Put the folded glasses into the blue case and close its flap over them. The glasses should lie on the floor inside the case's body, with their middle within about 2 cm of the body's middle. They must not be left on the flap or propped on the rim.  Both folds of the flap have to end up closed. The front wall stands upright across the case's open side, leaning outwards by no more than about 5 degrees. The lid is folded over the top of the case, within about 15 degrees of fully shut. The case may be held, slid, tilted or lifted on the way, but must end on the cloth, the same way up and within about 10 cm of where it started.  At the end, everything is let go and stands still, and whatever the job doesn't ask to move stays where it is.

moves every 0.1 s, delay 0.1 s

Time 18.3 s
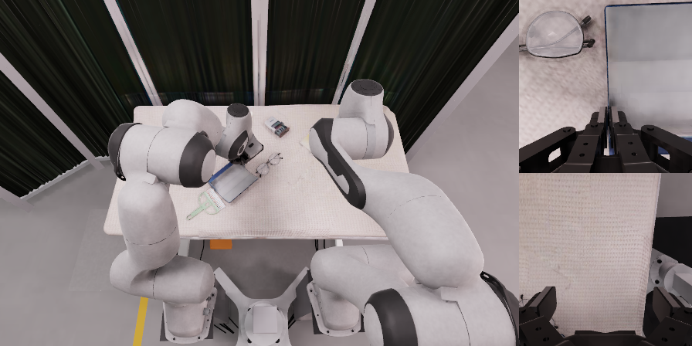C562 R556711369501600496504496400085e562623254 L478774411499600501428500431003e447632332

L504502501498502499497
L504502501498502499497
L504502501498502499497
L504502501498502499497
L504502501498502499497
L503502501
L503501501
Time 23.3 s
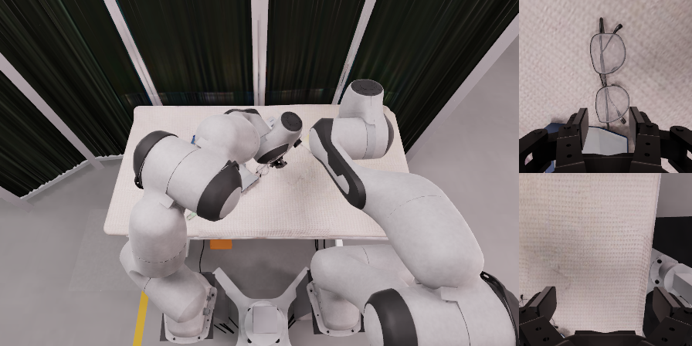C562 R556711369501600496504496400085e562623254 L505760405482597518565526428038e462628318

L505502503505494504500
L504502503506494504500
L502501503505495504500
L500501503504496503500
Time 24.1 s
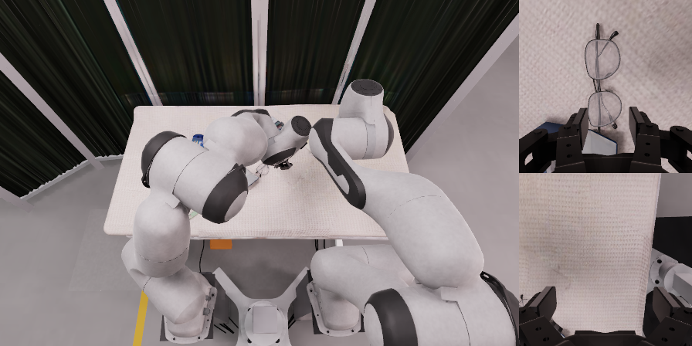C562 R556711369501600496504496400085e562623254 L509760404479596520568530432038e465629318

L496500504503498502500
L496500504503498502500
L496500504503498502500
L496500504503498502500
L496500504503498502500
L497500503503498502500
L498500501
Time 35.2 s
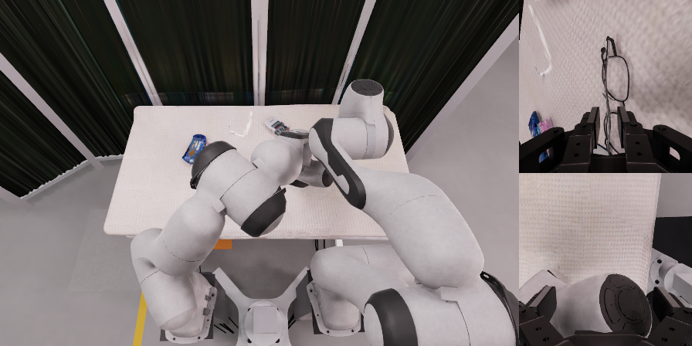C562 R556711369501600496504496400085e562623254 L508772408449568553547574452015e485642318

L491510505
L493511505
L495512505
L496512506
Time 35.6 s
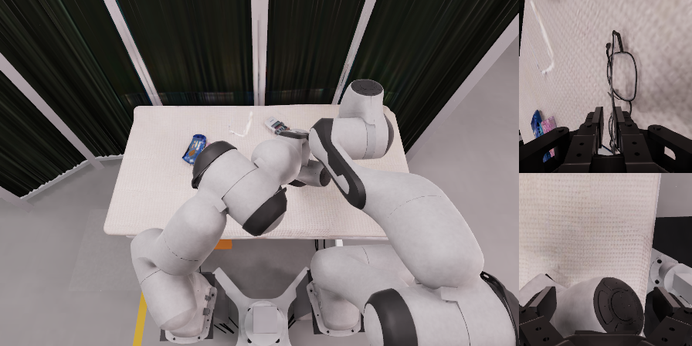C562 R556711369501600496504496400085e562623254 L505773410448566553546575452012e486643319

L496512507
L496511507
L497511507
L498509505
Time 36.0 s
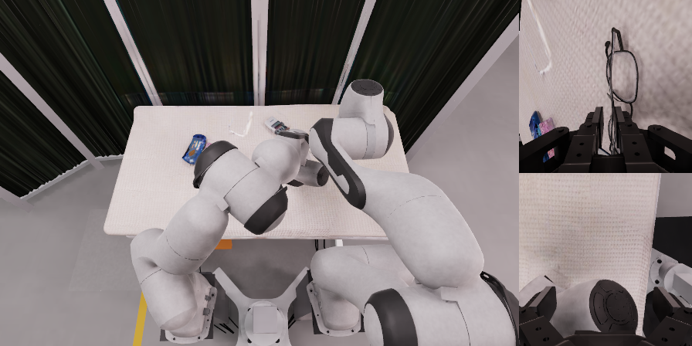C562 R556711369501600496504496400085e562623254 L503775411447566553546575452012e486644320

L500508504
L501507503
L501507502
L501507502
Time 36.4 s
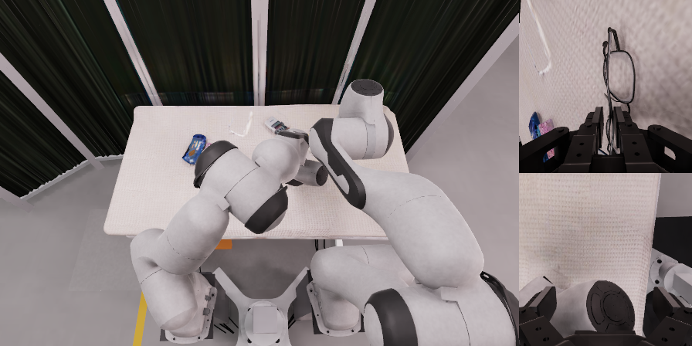C562 R556711369501600496504496400085e562623254 L503775411447566553546575452012e486644320

L501506502
L501506502
L501506502
L501506502
L501506502
L500506502
L500504501
L501502500
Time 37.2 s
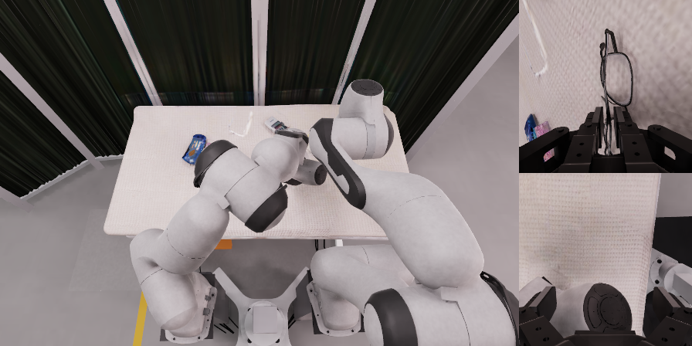C562 R556711369501600496504496400085e562623254 L503777412449568553547574451012e486644321

L502501499
L503500499
L503500499
L502500499
hold
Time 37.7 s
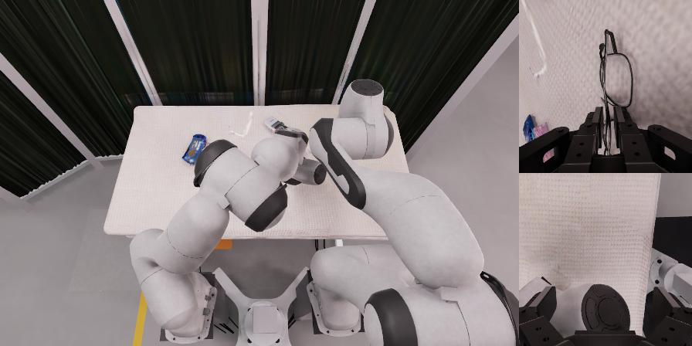C562 R556711369501600496504496400085e562623254 L503777412449568553547573451012e486645321

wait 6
L499500500
hold
L498500501500500500495
L497501501500500500495
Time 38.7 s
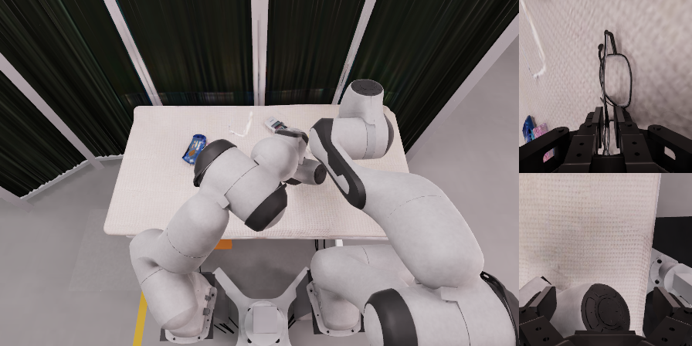C562 R556711369501600496504496400085e562623254 L503777412449568553547573451012e486645321

L497501501500500500495
L498501500
L499501499500500500493
L500501499500500500493
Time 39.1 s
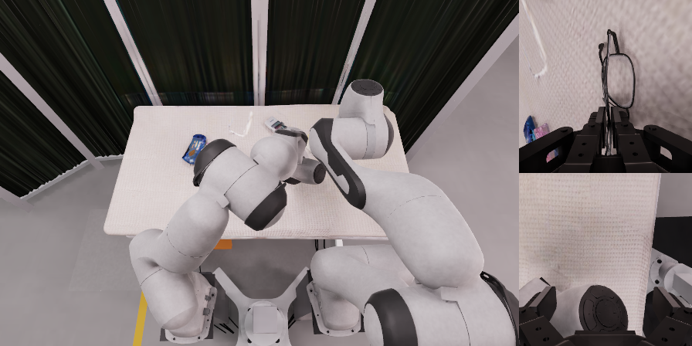C562 R556711369501600496504496400085e562623254 L503777413449568553547573451007e486645322

L500501499500500500494
L499502497
L499502497
L499502497
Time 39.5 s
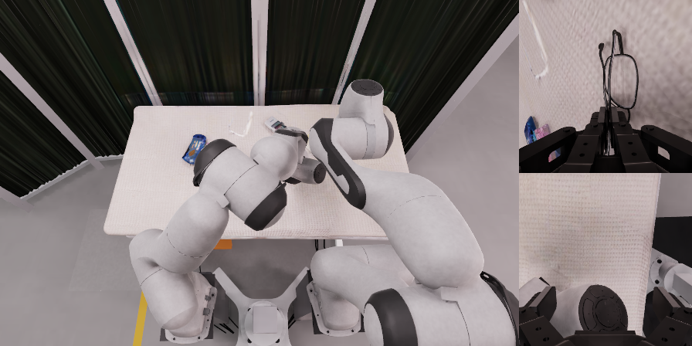C562 R556711369501600496504496400085e562623254 L503777413449568553547573451003e485644322

L499502497
L499502497
L499502497
L499502497
L498502497
L499501497
L499499498
L499497498
L499495498
L500492498
L500490498
L500487498
L500487498
L499487498
L499487499
L499488499
L499488499
L499488499
L499488499
L499488499
L498489498
L497491497
L496495497
L496498497
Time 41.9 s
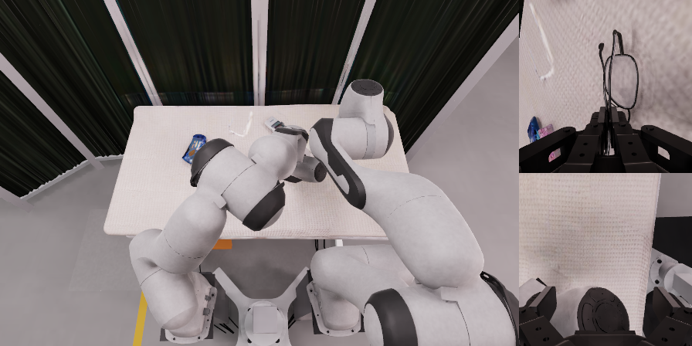C562 R556711369501600496504496400085e562623254 L504774414450568554548573452003e485643321

L496499497
L497499497
L497499497
L497499498
L497499498
L497499498
L497499498
L497499498
L498499498
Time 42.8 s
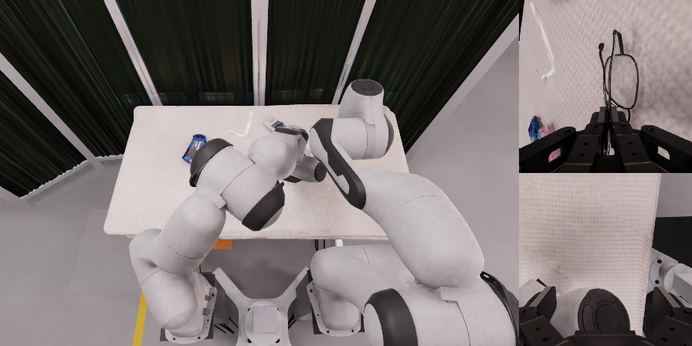C562 R556711369501600496504496400085e562623254 L503774413450568553548573452003e484643321

L498499498
L499500498
hold
hold
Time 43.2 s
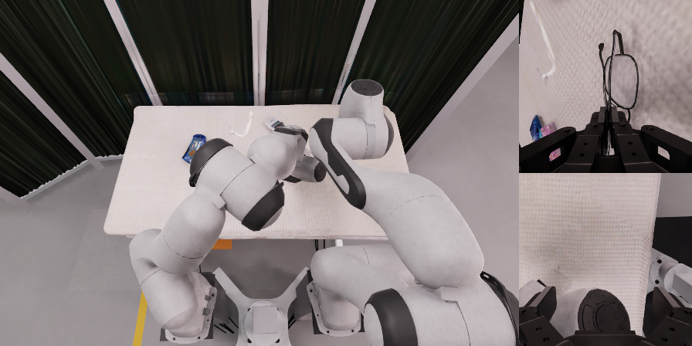C562 R556711369501600496504496400085e562623254 L503774413449568553547573451003e484642321

hold
L498496500497499497497
L496491501494499495497
L490487500491500492497
L485485499489500488497
L482488494486500484497
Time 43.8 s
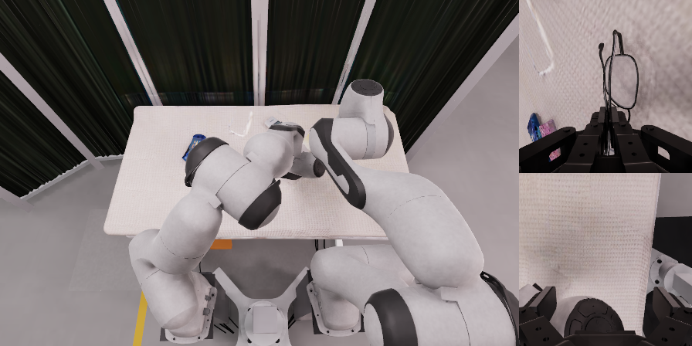C562 R556711369501600496504496400085e562623254 L502771413451572549550569448003e481640321

L481492490484500482497
L481495485483500481497
L481496482483500481497
L481498480483500480497
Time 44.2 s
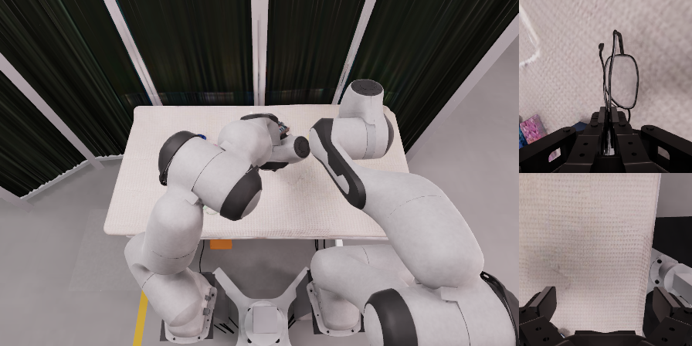C562 R556711369501600496504496400085e562623254 L496769410463586535560551438003e470633321

L481498479483500480497
L480499480484500480497
L480499481484500481497
L480499483485500481497
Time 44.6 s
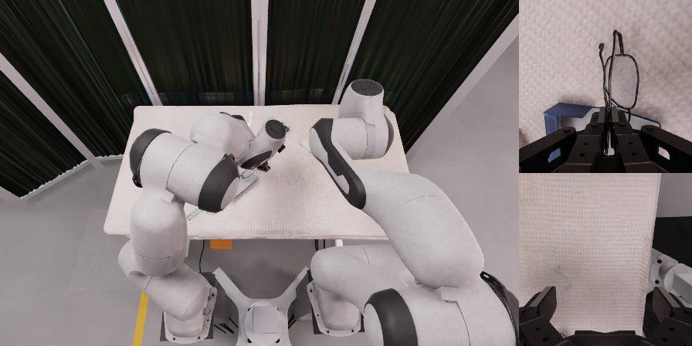C562 R556711369501600496504496400085e562623254 L489769404481597516568525431003e459628322

L480499484485500482497
L480498485485500482497
L479498484485499482497
L479498484484499483497
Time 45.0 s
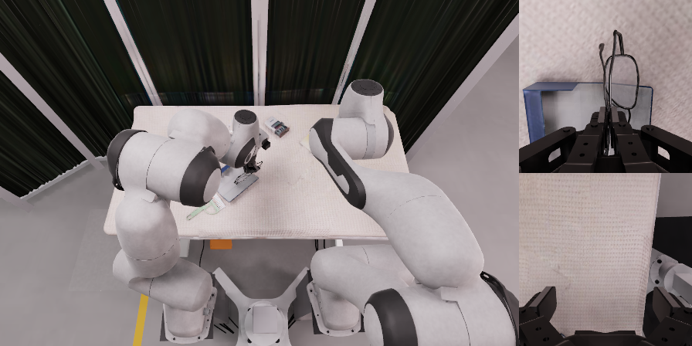C562 R556711369501600496504496400085e562623254 L483769398500600497570498429003e450626322

L479498485484499483497
L479499486484499483497
L480499488484499483497
L487499496489499488497
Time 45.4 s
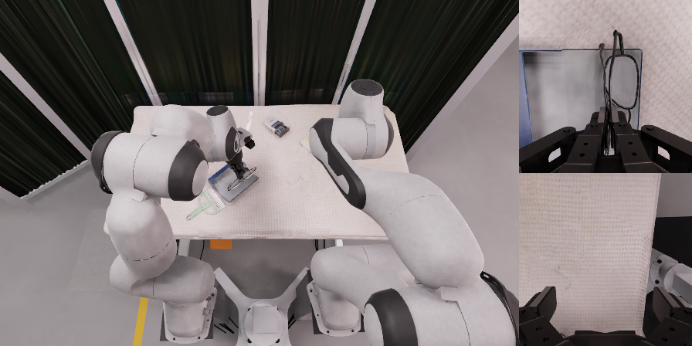C562 R556711369501600496504496400085e562623254 L476768390519596479568472432003e444625322

L491499504489499488497
L494501509487499487497
L495506512485499484497
L493512516484499483497
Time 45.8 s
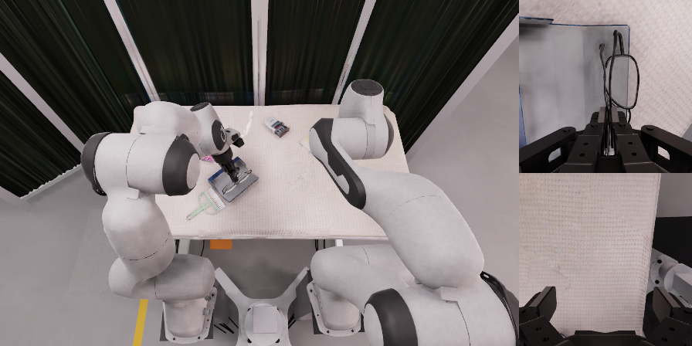C562 R556711369501600496504496400085e562623254 L472766387531589467563455437003e440626324

L493516517488499487497
L494518518491499491497
L497517517493499493497
L499514516494499495497
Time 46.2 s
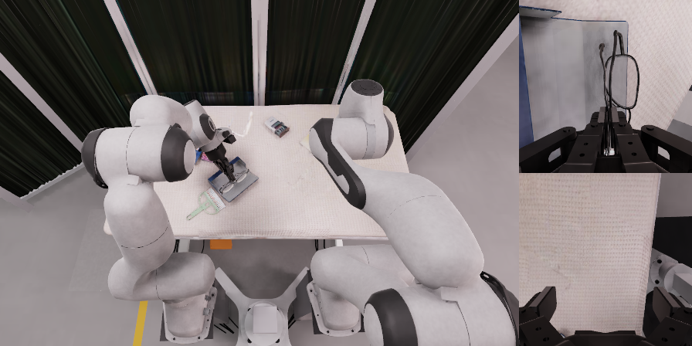C562 R556711369501600496504496400085e562623254 L469768388541580456556440443003e436631332

L498512516495499495497
L496512517495498495497
L495512516496498496497
L495511514497498497497
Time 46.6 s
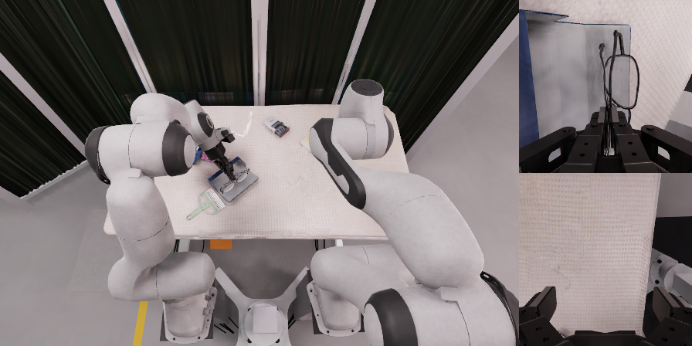C562 R556711369501600496504496400085e562623254 L470769389545576453553435446003e435634336

L496510512498498498497
L497508511
L497507510
L497507510
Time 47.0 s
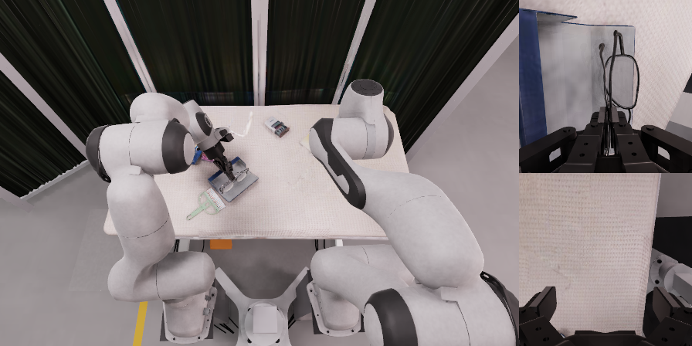C562 R556711369501600496504496400085e562623254 L469770390546574452553433447003e434636338

L497507510
L497507510
L497507510
L497507510
L497507508
L498506506
L499504503
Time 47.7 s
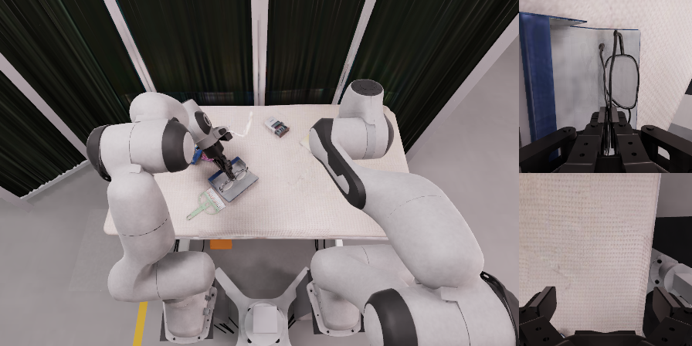C562 R556711369501600496504496400085e562623254 L468771392547574452553433448003e433637339

hold
hold
hold
hold
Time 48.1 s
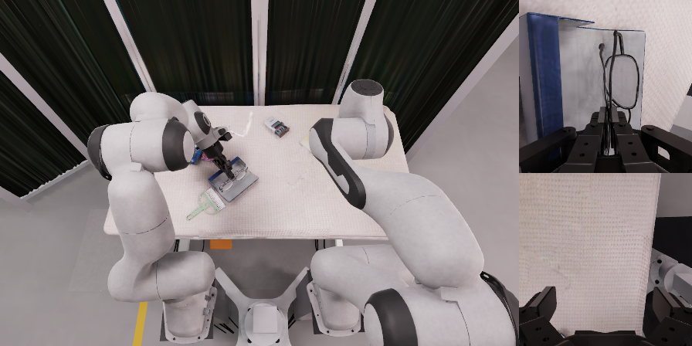C562 R556711369501600496504496400085e562623254 L468772393548574452553432449003e433638341

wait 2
L501502499
L501504499
L501506498
L500508498
L500509498
L500509499
L500507500
L500506501
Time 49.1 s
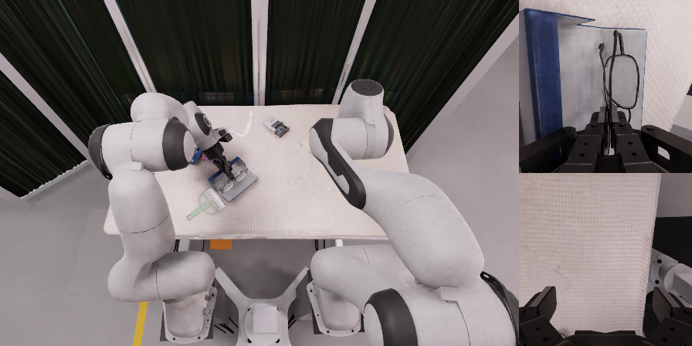C562 R556711369501600496504496400085e562623254 L468773392548573451553432449003e433639341

L500505502
L500504502
L500504502
L500504502
L500504501
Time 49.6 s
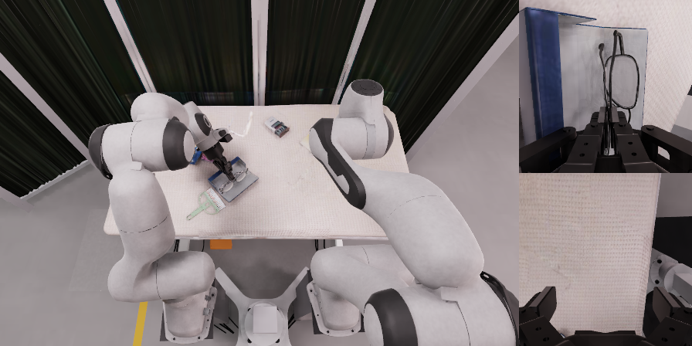C562 R556711369501600496504496400085e562623254 L468773392548573451553432449003e433639341

L500504501
L500504501
L500504501
L500504501
L500503501
L500502500
L500502500
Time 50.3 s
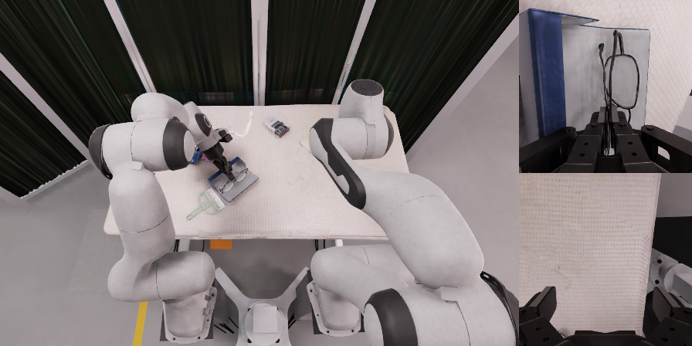C562 R556711369501600496504496400085e562623254 L468774392547573452553432449003e433639341

L500502500
L500502500
L500502500
L500502500
L500502500
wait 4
L500502500501501500514
hold
hold
L498504500500500501493
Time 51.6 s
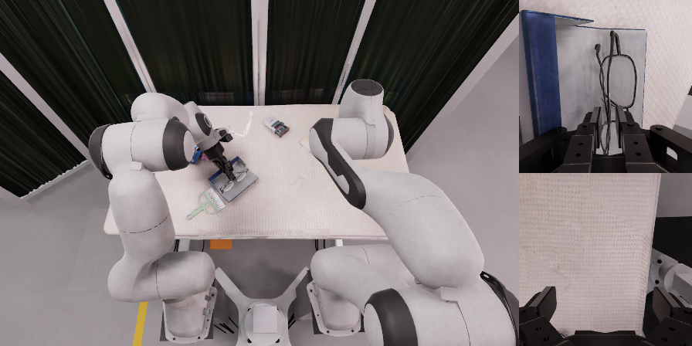C562 R556711369501600496504496400085e562623254 L469773392548573451552432448016e433639341

L497505499500499501490
L497505499500499501491
L498502497
L498501497
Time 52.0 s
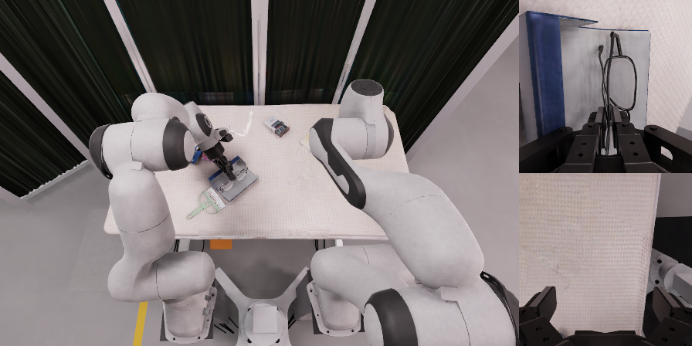C562 R556711369501600496504496400085e562623254 L469774393547574453553433448008e433639341

L498501497
L498501497
L498501497
L498501497
L498501497
L497500498
L496500500
L494500501
L493499502
L492499504
L490498505
L489497507
L488496508
L487494509
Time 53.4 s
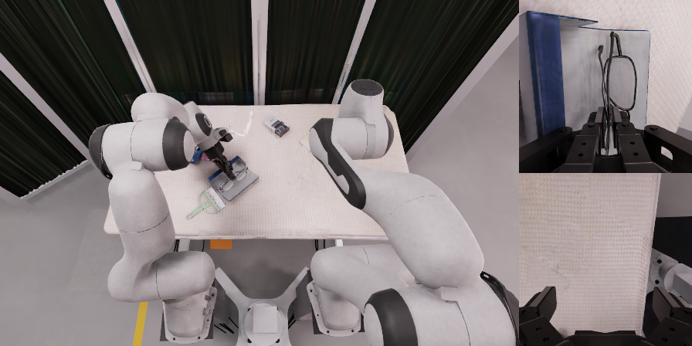C562 R556711369501600496504496400085e562623254 L468774394548574453553433447008e433639341

L487491509
L486487509
L486483509497502500500
L485478508497502500500
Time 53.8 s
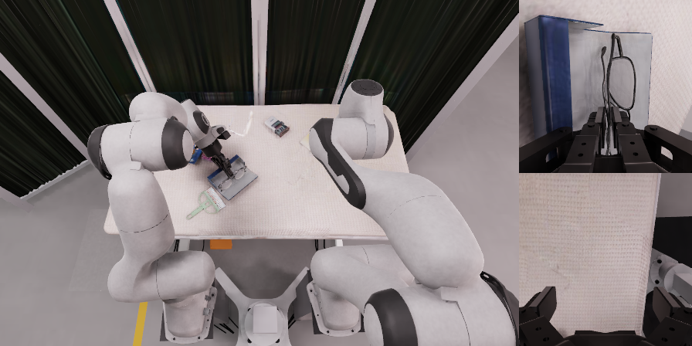C562 R556711369501600496504496400085e562623254 L467773396548575455553434447008e432639341

L484474508497502501500
L484471506501502505507
L485468504505502510507
L488467499510502515514
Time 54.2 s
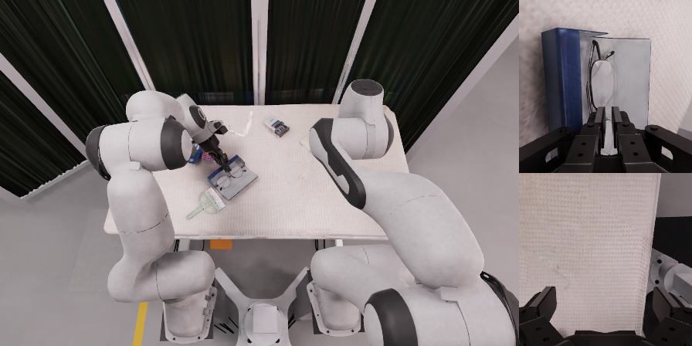C562 R556711369501600496504496400085e562623254 L464770400548576456553435446011e432638340

L491467495514501519508
L497470486516500521515
L501473479517499522509
L499478478511499517508
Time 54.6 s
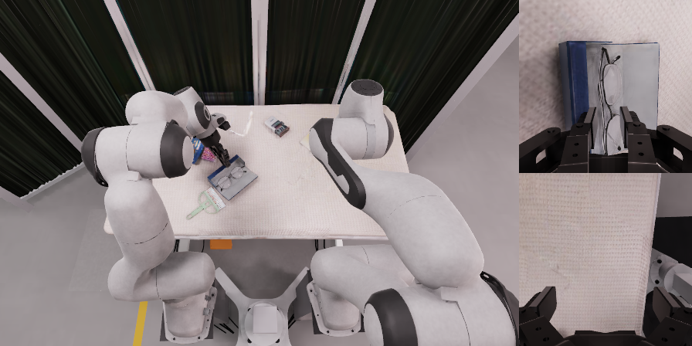C562 R556711369501600496504496400085e562623254 L463764404536588469560453436026e435632333

L496483479505498511500
L492487484501498507500
L489491490499498505500
L489493493499498505500
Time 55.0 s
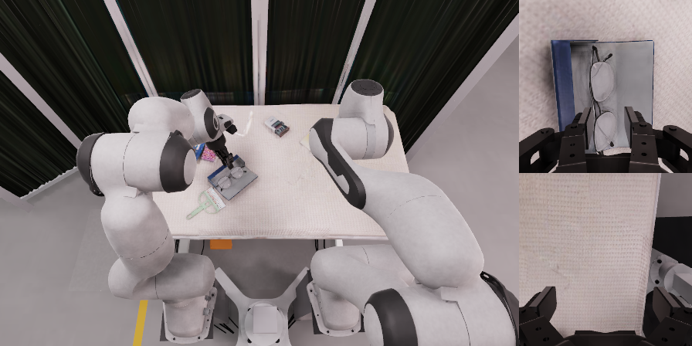C562 R556711369501600496504496400085e562623254 L465761400528593476563464432030e438626324

L491493493498498504500
L492493493498498504500
L492493493498498504500
L492493493498498504500
L492493493498498504500
L492493493498498504500
L492493493498498504500
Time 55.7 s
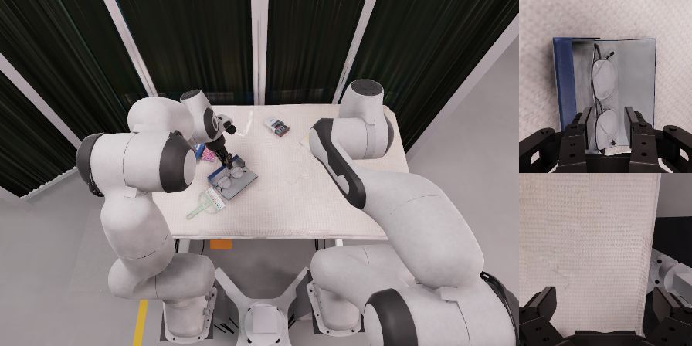C562 R556711369501600496504496400085e562623254 L465761400527593477564464432030e438626324

L494492493498498503500
L497492493
L499493494
L500495495
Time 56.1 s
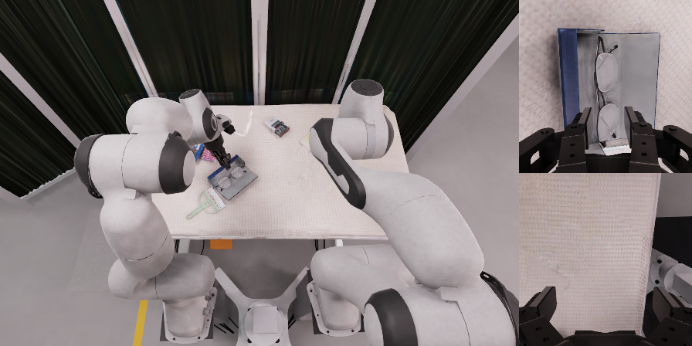C562 R556711369501600496504496400085e562623254 L463760399526594476566465433030e438625323

L500497496
L501498497
hold
hold
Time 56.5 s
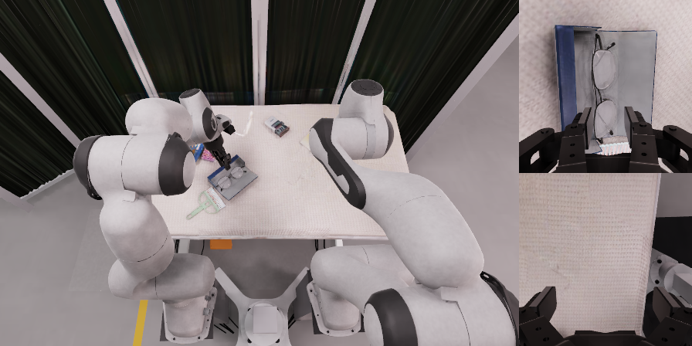C562 R556711369501600496504496400085e562623254 L463760398525594476566465434030e438625322

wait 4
L500504502503501503509
L500508503506501506509
L501512504509502509517
L502514503511502510509
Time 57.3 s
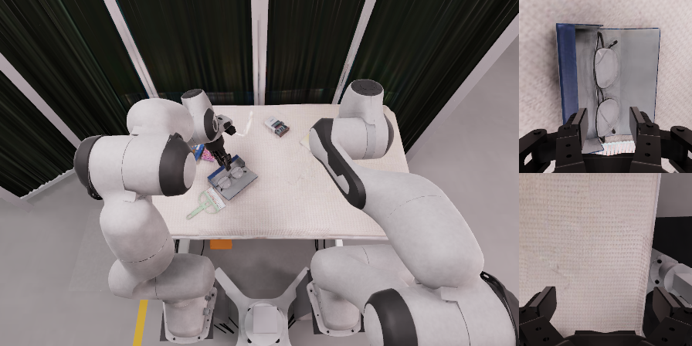C562 R556711369501600496504496400085e562623254 L462760399521595477567469432039e439625322

L502516502514501512528
L501517501517501514521
L499518501519500516537
L499518500520500516524
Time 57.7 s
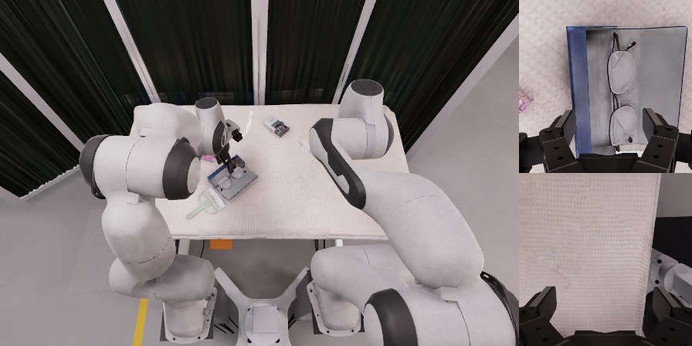C562 R556711369501600496504496400085e562623254 L462765400506599491569489428065e441624320

L501514499520500515517
L503511497519500515507
L504509497518500514500
L505509498518500513500
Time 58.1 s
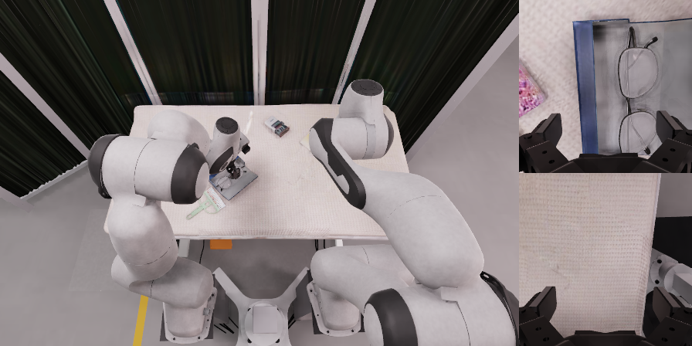C562 R556711369501600496504496400085e562623254 L462770399486598511567518428085e446624319

L505511500513500508500
L505513502508500505500
L502515504504500502500
L500517505
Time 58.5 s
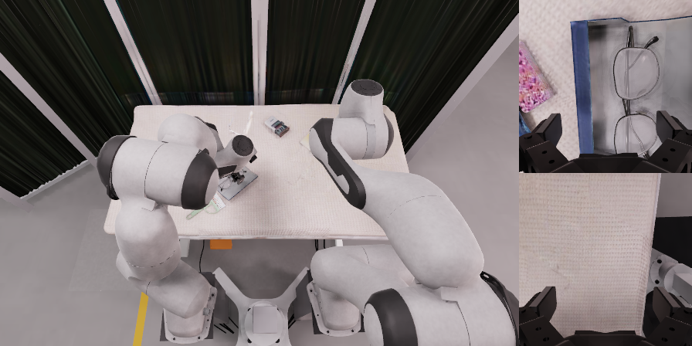C562 R556711369501600496504496400085e562623254 L463771398475594525565535432085e450624318

L499519506
L501517507
L502516508
L503515508
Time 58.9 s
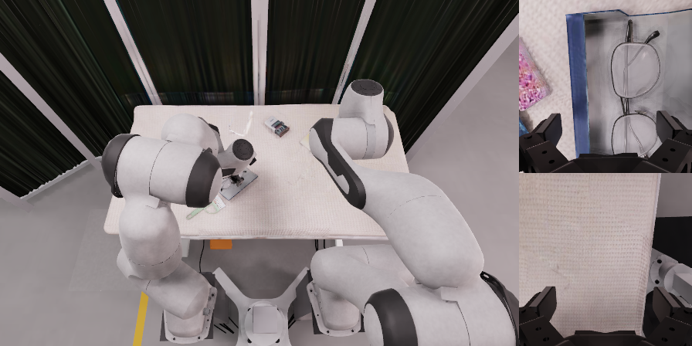C562 R556711369501600496504496400085e562623254 L462773397474593526565536433085e451625319

L504513509
L504511509
L504510509
L504509509
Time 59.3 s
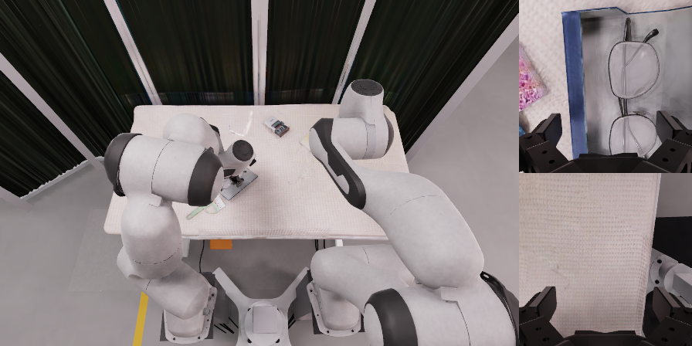C562 R556711369501600496504496400085e562623254 L462774397474593526565536433085e452626320

L504509509
L503509509
L503509509
L503509509
L504510509
L504510509
L503509508
L502508507
L502507506
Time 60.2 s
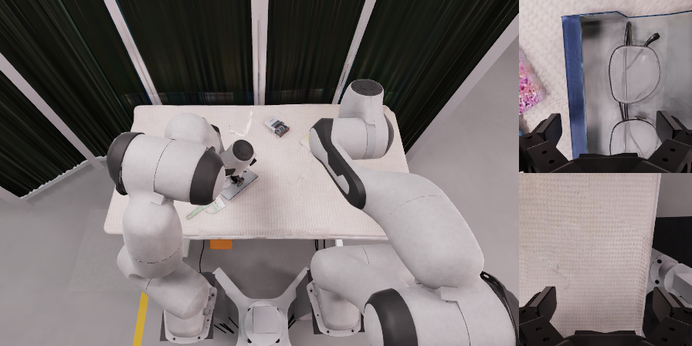C562 R556711369501600496504496400085e562623254 L462775398475593526565536433085e452626321

L502506505
L502506505
L502506505
L502506505
L502506505
L502505505
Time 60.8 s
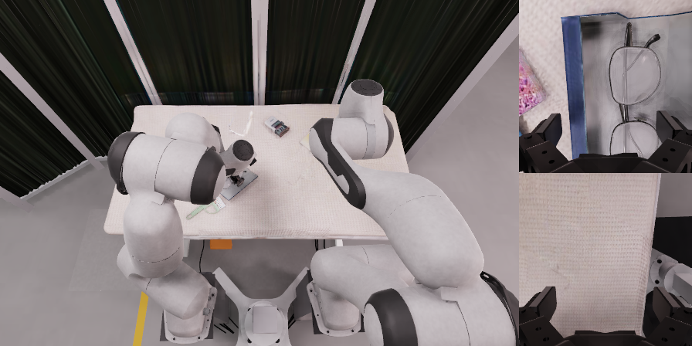C562 R556711369501600496504496400085e562623254 L462775398475593526565536433085e453626321

L501504504
L501503502
hold
hold
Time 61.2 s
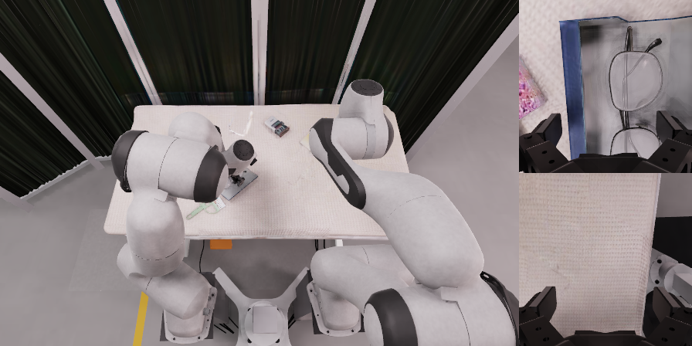C562 R556711369501600496504496400085e562623254 L463776399475593526564536433085e454627323

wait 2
L498499504
L496500507
L493500509
L491501510
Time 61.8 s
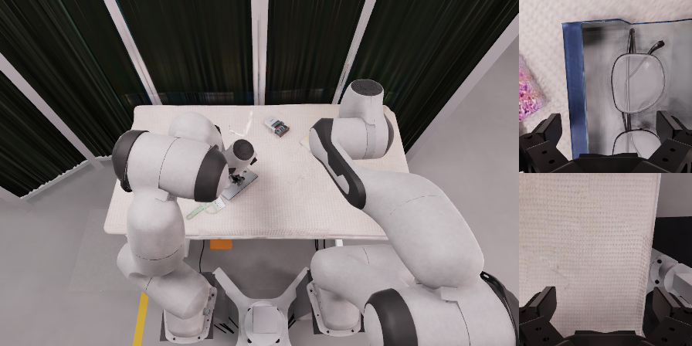C562 R556711369501600496504496400085e562623254 L462776400475593526565536433085e454628323

L490502510
L489502510
L488502510
L487502510
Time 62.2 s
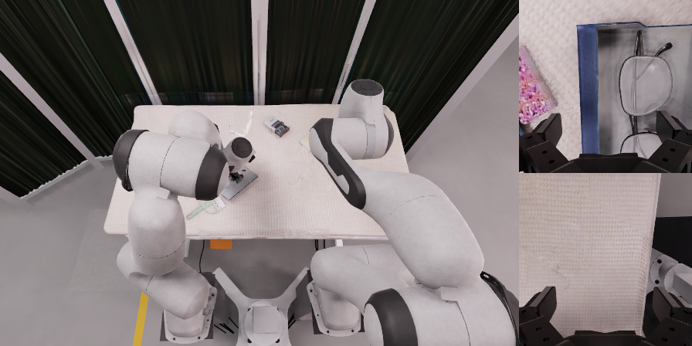C562 R556711369501600496504496400085e562623254 L461776403475593527566537434085e454628324

L487502510
L487502510
L487502510
L488503509
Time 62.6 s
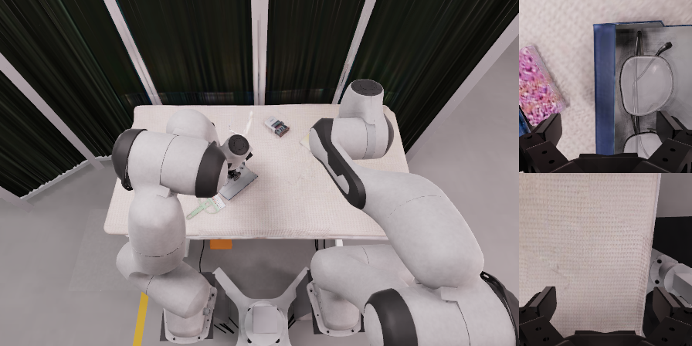C562 R556711369501600496504496400085e562623254 L458776405475593528565537434085e453629325

L490503507
L490503507
L490503507
L490503506
